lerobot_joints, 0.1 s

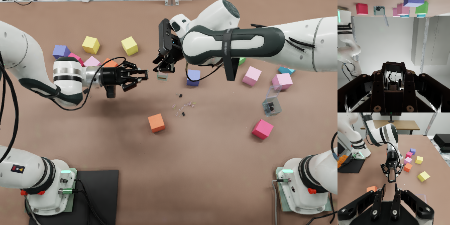R joints 26 14 28 -115 43 153 -76, 385 71 274, -3 64 -77, 100 5 0, 33. L joints -12 17 -9 -145 -110 101 -17, 384 126 205, 5 -100 -2, 100 5 0, 30. Camera -95 17 1036, 35 1 -94, 0 -100 -1
{"right_j1.pos": 26.3, "right_j2.pos": 14.1, "right_j3.pos": 28.0, "right_j4.pos": -115.0, "right_j5.pos": 43.4, "right_j6.pos": 153.1, "right_j7.pos": -76.2, "right_grip.pos": 37, "left_j1.pos": -11.8, "left_j2.pos": 16.8, "left_j3.pos": -8.9, "left_j4.pos": -144.9, "left_j5.pos": -110.2, "left_j6.pos": 100.8, "left_j7.pos": -16.9, "left_grip.pos": 34}

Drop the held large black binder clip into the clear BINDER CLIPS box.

{"right_j1.pos": 30.1, "right_j2.pos": 20.9, "right_j3.pos": 26.9, "right_j4.pos": -110.7, "right_j5.pos": 40.4, "right_j6.pos": 156.9, "right_j7.pos": -73.8, "right_grip.pos": 37, "left_j1.pos": -11.8, "left_j2.pos": 16.8, "left_j3.pos": -8.9, "left_j4.pos": -144.9, "left_j5.pos": -110.2, "left_j6.pos": 100.8, "left_j7.pos": -16.9, "left_grip.pos": 0}
